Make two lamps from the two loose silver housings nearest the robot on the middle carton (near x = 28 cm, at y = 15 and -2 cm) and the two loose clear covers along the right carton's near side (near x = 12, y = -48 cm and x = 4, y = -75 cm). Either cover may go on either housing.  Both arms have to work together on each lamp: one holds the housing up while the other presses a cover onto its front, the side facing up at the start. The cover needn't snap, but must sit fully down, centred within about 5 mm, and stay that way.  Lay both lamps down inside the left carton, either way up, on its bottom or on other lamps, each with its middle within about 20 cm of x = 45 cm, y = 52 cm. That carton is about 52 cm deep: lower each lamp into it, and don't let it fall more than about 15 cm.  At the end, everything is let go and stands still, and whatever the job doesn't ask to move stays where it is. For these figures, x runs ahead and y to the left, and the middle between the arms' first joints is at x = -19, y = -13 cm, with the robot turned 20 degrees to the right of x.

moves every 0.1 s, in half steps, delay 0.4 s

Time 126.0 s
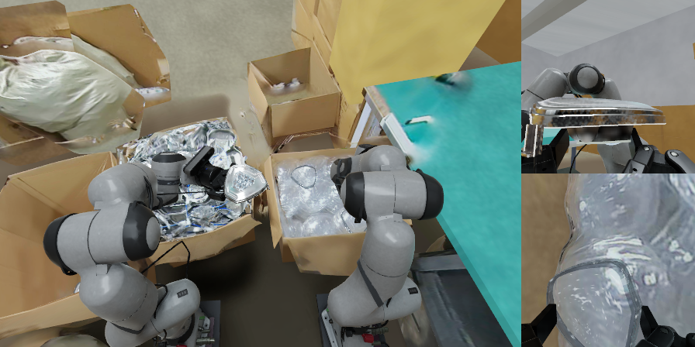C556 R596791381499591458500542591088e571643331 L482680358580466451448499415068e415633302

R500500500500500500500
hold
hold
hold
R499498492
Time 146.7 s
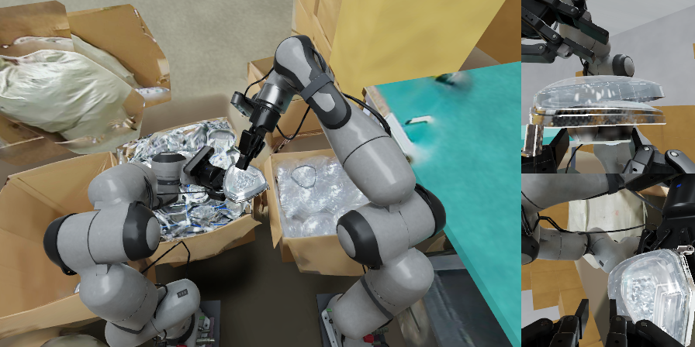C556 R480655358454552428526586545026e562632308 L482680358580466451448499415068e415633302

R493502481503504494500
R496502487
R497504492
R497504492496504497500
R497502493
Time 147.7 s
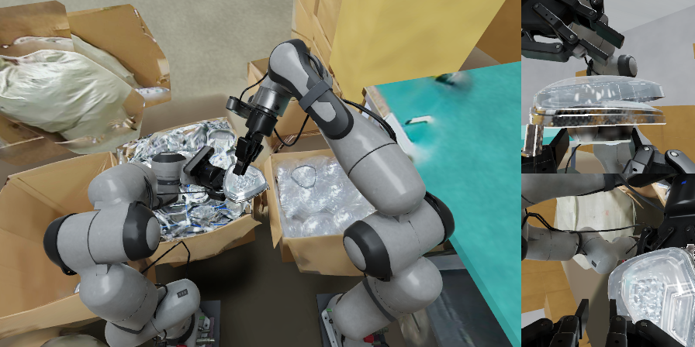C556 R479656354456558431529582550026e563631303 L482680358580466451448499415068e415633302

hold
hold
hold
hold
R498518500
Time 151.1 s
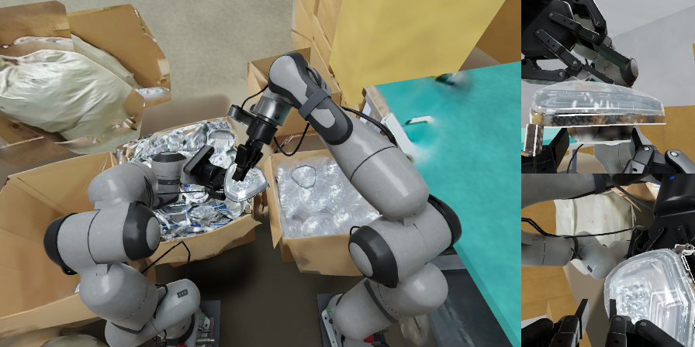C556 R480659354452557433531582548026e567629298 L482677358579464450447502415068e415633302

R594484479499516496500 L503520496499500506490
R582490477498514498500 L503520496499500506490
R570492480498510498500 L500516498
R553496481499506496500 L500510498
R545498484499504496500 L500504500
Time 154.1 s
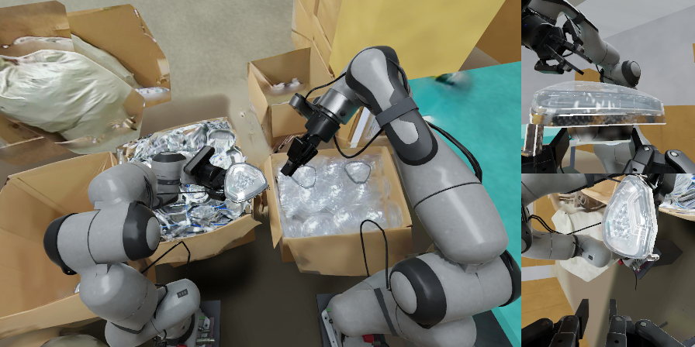C556 R511650351439558446542581540026e581628280 L482680358580466451447499415068e415633302

L491502505499500506490e498500500
L482504512498502512490e496500499
L469508520495504521490e492500501
L455510530492506531490e488502502
L442514540488506541490e486502502
L428518550485504548490e483502504
L415522557480502556490e479504505
L400524563477500561490e477504507
L383528566472496569490e473506506
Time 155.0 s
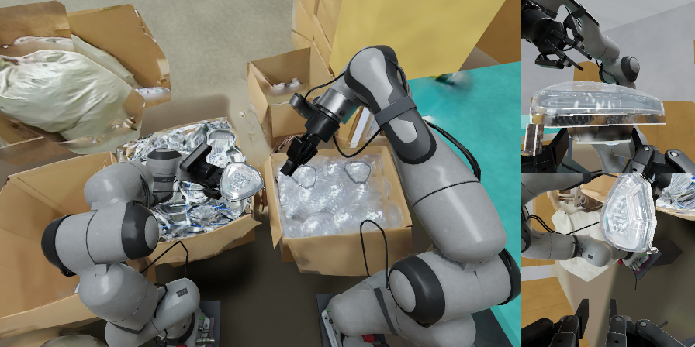C556 R511651351440558445542581540026e581628280 L475682361583476449446490417068e413633302

L367530570469490574490e471506508
L350530572466484580490e469506508
L335528569462476583490e467508505
L317526567460468585490e467508505
L301522563455460587490e465508505
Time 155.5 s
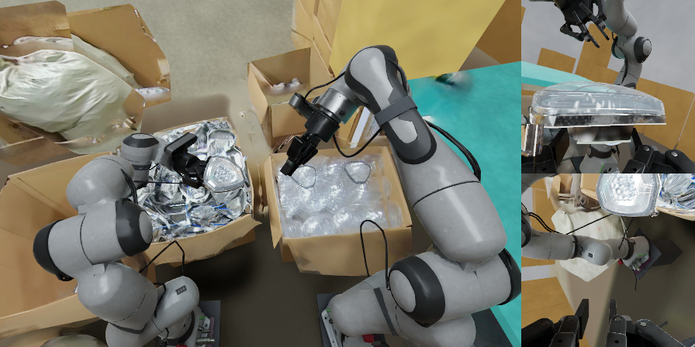C556 R511651351440558445542581540026e581628280 L455686370588504452458459419068e409633301

L284518554453452588490e463510507
L271512546451444588490e463510507
L261502535449436586490e461510507
L254494522450430584490e461512505
L251484505452424582490e461512505
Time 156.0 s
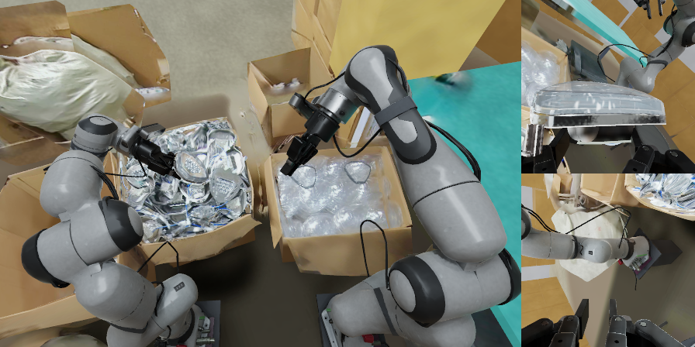C556 R511651351440558445542581540026e581628280 L419691379584542466507429430068e404633300

L249474490452418578490e461512503
L253464475455414574490e463512503
L259454462460412571490e464512501
L271448451464410568490e464512501
L284442441467412562490e465512501
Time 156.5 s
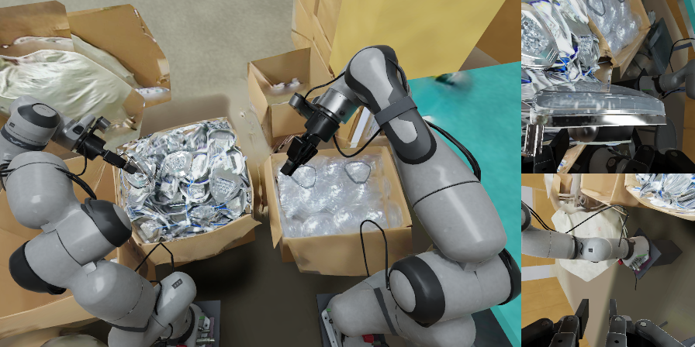C556 R511651351440558445542581540026e581628280 L373688378563575483569435469068e399634298

L301438433472414557490e467512501
L320438428477418551490e467512501
L340440429479424548490e469512502
L362442432482430542490e471512502
L383448441487438536490e475510505
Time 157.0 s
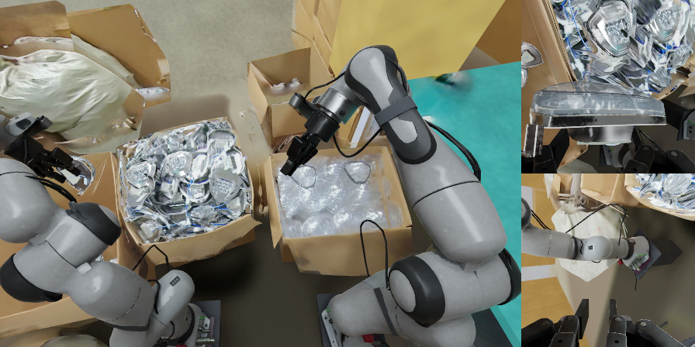C556 R511651351440558445542581540026e581628280 L332677364534594492592469525068e394635295

L404458452490448529490e477510507
L426470465493460523490e479510507
L448482482494472515490e483510508
L466494497497484510490e486508510
L479502507497490506490
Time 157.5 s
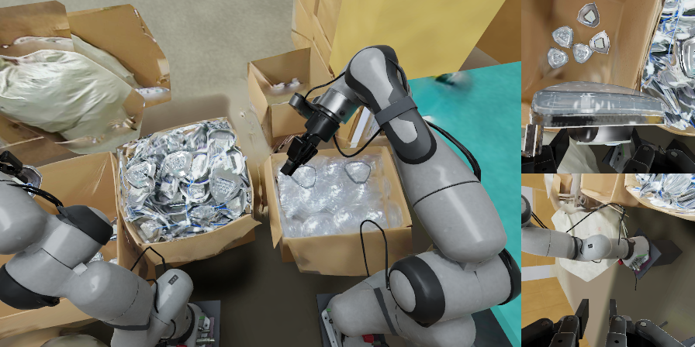C556 R511651351440558445542581540026e581628280 L310665349513599492579495561068e392635294

L484506510497494504490
L488508512
L490506513
L490506511
L492506511
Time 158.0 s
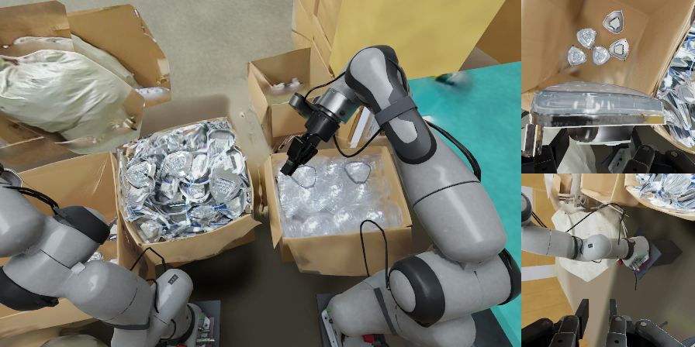C556 R511651351440558445542581540026e581628280 L306663346509599491574499568068e390636294

L493504507
L495502503
hold
hold
hold
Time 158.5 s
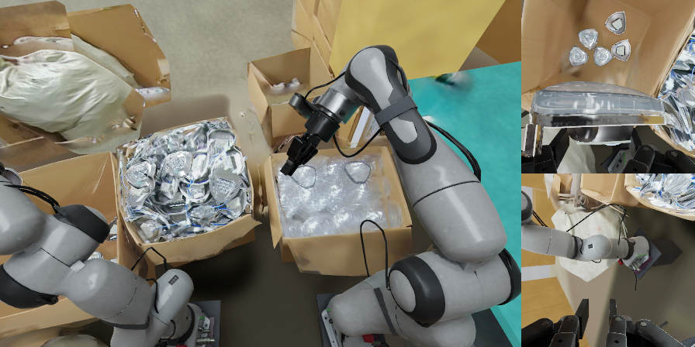C556 R511651351440558445542581540026e581628280 L305664348508599490573501569068e390636295

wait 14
L494510501e498500500
L468542512498506502490e484510510
L430590524493512503490e464524525
L385652540487520504490e439546544
L351718551481530503490e412570564
L383680544484524502490e426562554
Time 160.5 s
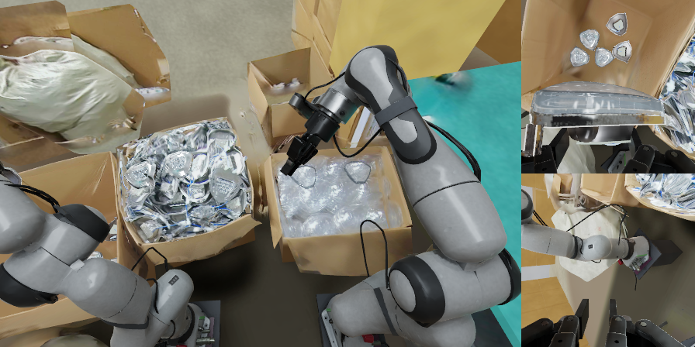C556 R511650351440558445542581540026e581628280 L302666348507599490573502568068e387639297

L376718547479532503490e418578563
L370752546477542505490e415596569
L400690534483536504490e438576552
L400746534480544501490e429600559
L404794533478556501490e426624562
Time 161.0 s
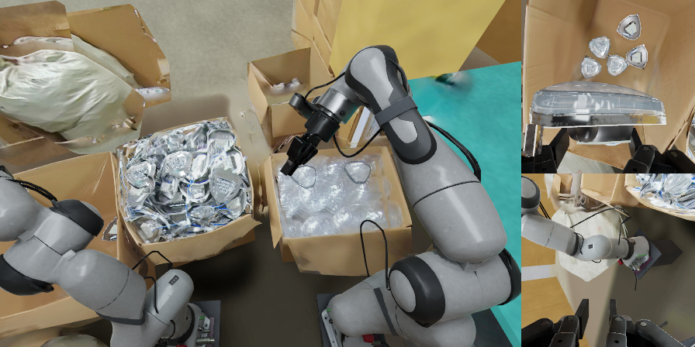C556 R511651351440558445542581540026e581628280 L283696355504598481581508559068e378646303

L426728522482546501490e445598547
L442780522480554497490e442624552
L461814517479564493490e444644551
L474738510485552494490e460612537
L495776505483558490490e462632537
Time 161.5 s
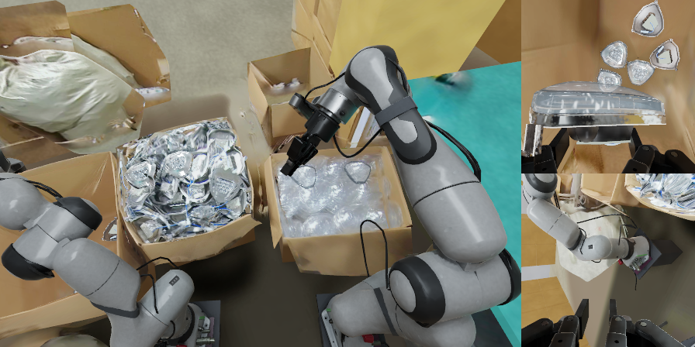C556 R511651351440558445542581540026e581628280 L263749362494594468594517530068e365665314

L518792501484564488490e469642532
L514714498487550490490e479608523
L537734493490552486490e483618520
L552730491490554484490e490616515
L561724486492556485490e494614511
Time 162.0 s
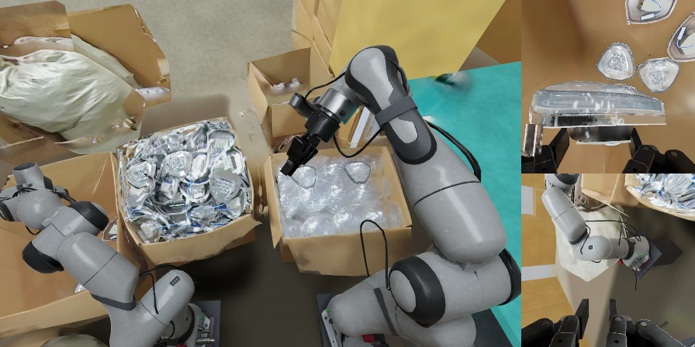C556 R511650351440558445542581540026e581628280 L262801364485591462599513493068e357687321

L565700483494550485490e497604508
L553644485496536487490e499576504
L526576490497522493490e500544500
L503522494496512497490
L488494498498506500490
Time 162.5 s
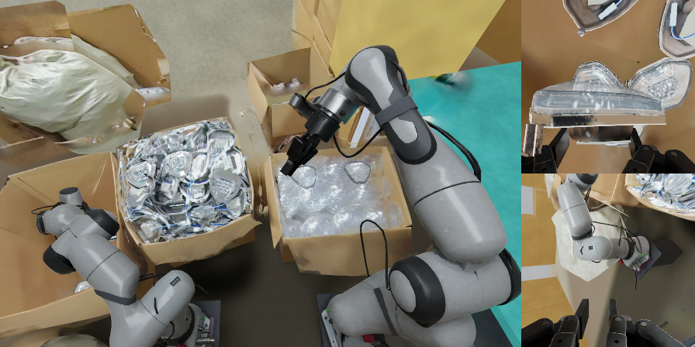C556 R511650351440558445542581540026e581628280 L272840362482591463593504464068e355704324

L488488498
L493492495
L495494493
L497496492
L497496492
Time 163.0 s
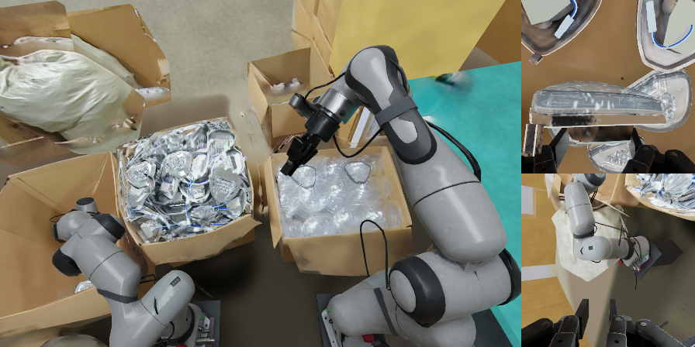C556 R511650351440558445542581540026e581628280 L276850362481592465590501456068e355712325

L499496492
L501496494
L503496496
L504498499
hold
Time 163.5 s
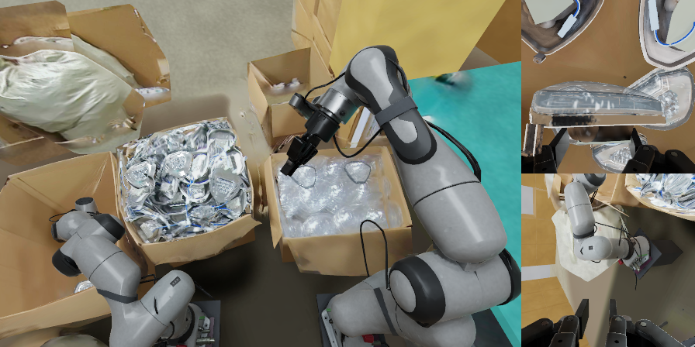C556 R511650351440558445542581540026e581628280 L275850362481591464589501455068e355712325

hold
hold
L503488507500500500522
L505474511500500500522
L509446520500498500522
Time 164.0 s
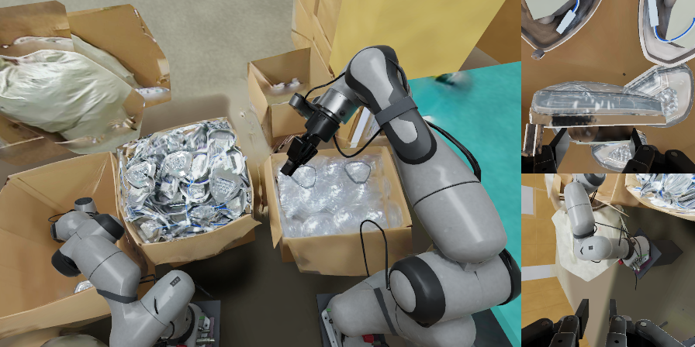C556 R511650351440558445542581540026e581628280 L276849361481591464589500455068e355711325

L515422524500498500515
L514390526500492502505
L513368522500488502500
L503354510501478504500
L494352499505468507500
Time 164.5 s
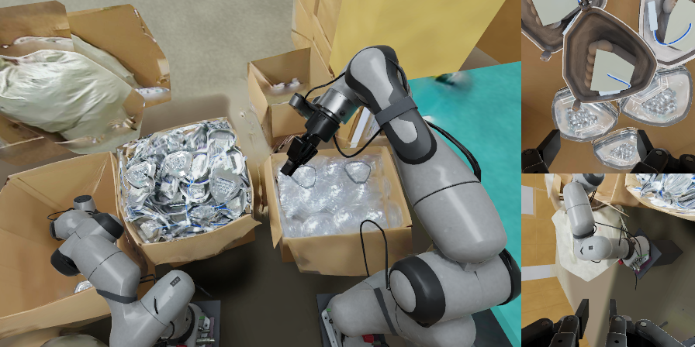C556 R511650351440558445542581540026e581628280 L275842365481591464589501455089e356706325

L484356488507460507500
L475364478509454507500
L467370475509452509500
L463374475511452510500
L461374478511452510500
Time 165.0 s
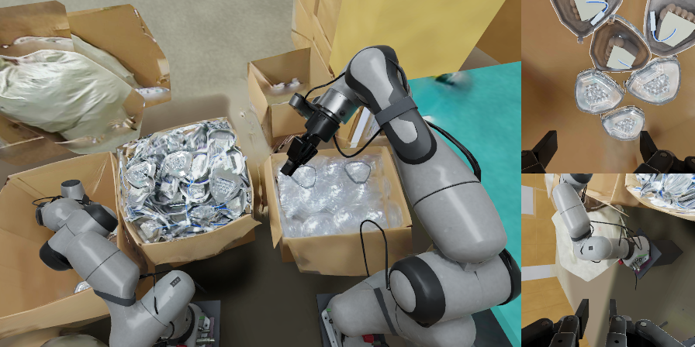C556 R511650351440558445542581540026e581628280 L271818368481591463593505464089e357693324

L460372484511452510500
L467370489511454510500
L475368494513454510500
L488366498513458508500
L498364500513460506500
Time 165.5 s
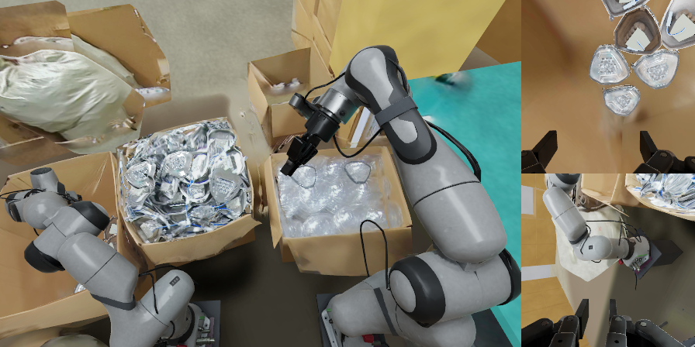C556 R511650351440558445542581540026e581628280 L263788363486591462599512492089e359679320

L510364499514462504500
L516364500514464504500
L524366499516464504500
L529366498516466502500
L533368497516466502500
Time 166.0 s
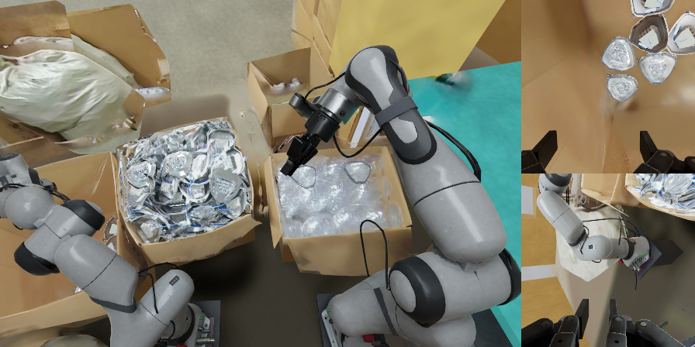C556 R511650351440558445542581540026e581628280 L261760361490593464597516515089e362670316

L535368495516466500500
L533386497514470500500
L528404500514474500500
L515446506512480502500
L507480511510486501500
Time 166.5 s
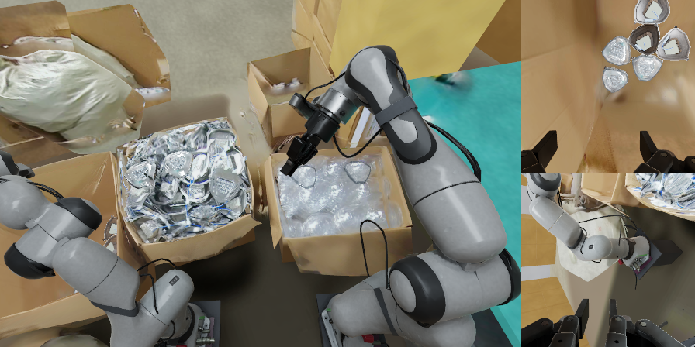C556 R511650351440558445542581540026e581628280 L266735359495594468593516532089e366661312

L498506512506490501500
L496518514506492499500
L496520514506492499500
L494520515506494499500
L492516513504494501500
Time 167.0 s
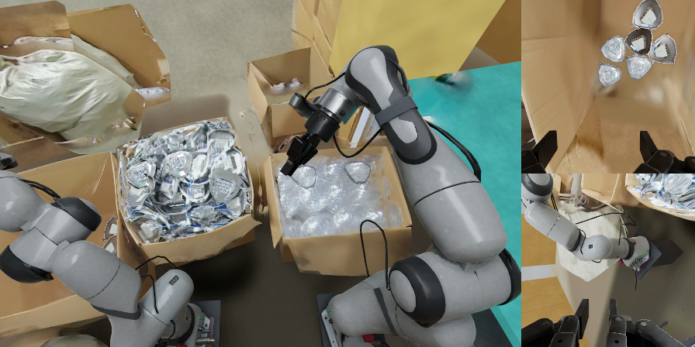C556 R511650351440558445542581540026e581628280 L270721357497596471590515540089e370655309

L490512511
L488504510
L490500511
L493496509
L495496505
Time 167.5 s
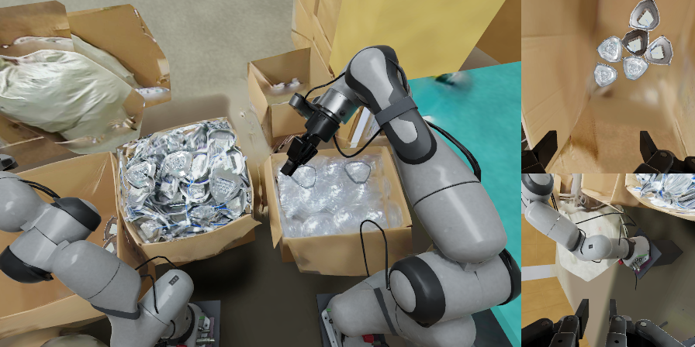C556 R511650351440558445542581540026e581628280 L270723358499596472589513544089e369656310

L498498502
hold
hold
hold
hold
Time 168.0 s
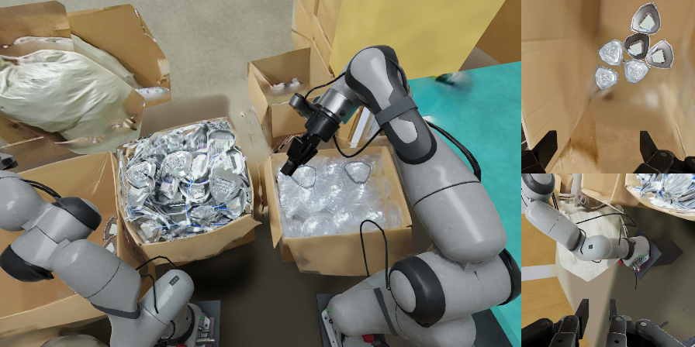C556 R511650351440558445542581540026e581628280 L269723359498596473589514544089e369656310

hold
hold
hold
hold
hold
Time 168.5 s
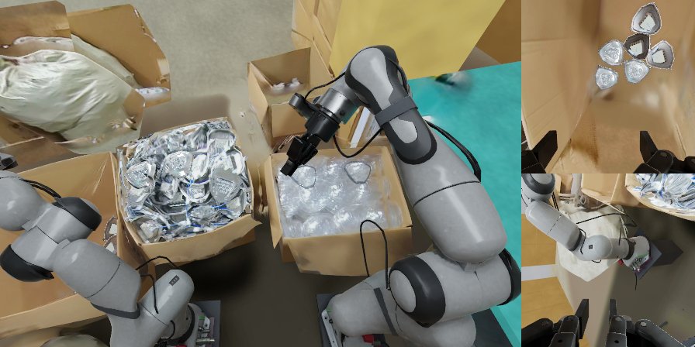C556 R511650351440558445542581540026e581628280 L269723359498596473589514544089e369656310

hold
hold
hold
hold
hold
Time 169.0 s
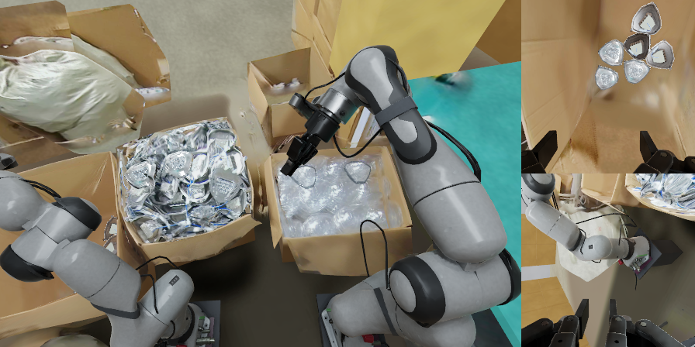C556 R511650351440558445542581540026e581628280 L269723359498596473589514544089e369656310

hold
hold
hold
hold
hold
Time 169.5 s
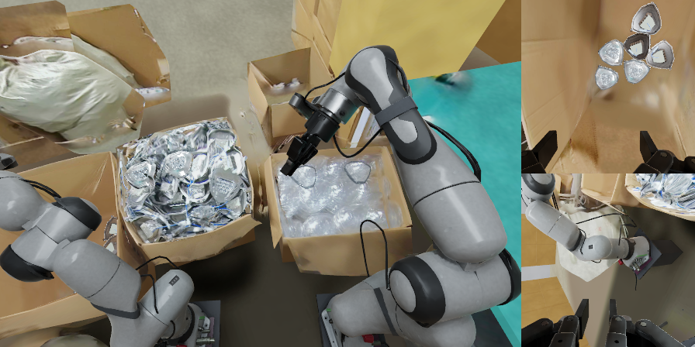C556 R511650351440558445542581540026e581628280 L269723359498596473589514544089e369656310

done
